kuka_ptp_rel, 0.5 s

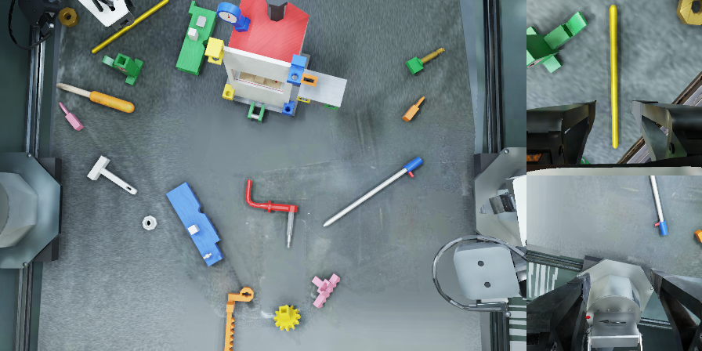R joints 13 -35 34 0 88 -2, -38 -290 226, -1 4 -100, 97 26 0, 59. L joints 59 18 13 1 58 -156, 352 257 53, 0 0 -100, 82 57 0, 34. Camera 2 -2 719, 8 1 -100, -1 -100 -1

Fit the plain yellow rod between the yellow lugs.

R: PTP_REL {A1 0.00, A2 0.00, A3 -0.08, A4 -0.02, A5 0.02, A6 0.01}
R: GRIP(60.0)
L: PTP_REL {A1 -0.03, A2 1.35, A3 0.56, A4 0.04, A5 -1.87, A6 -0.10}
L: GRIP(33.7)
